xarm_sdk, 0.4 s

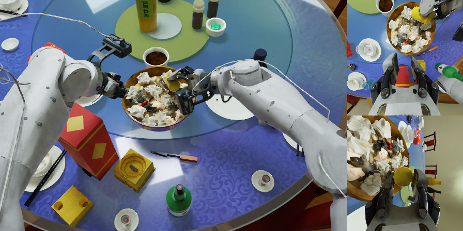R 677 -18 201, 45 78 -43, 52 17 84, 41. L 620 135 285, 41 -40 -82, -71 -71 0, 32. Camera 137 77 900, 51 -9 -85, -18 -98 0
right.set_servo_cartesian([676.9, -17.7, 200.6, 117.4, -19.1, 140.7])
right.set_gripper_position(276)
left.set_servo_cartesian([619.7, 135.0, 285.0, -179.7, -35.1, -45.2])
left.set_gripper_position(218)

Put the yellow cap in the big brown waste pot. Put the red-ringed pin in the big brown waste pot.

right.set_servo_cartesian([679.7, -17.4, 186.4, 116.6, -18.2, 140.9])
right.set_gripper_position(0)
left.set_servo_cartesian([619.7, 136.8, 284.9, -179.7, -35.2, -45.1])
left.set_gripper_position(225)
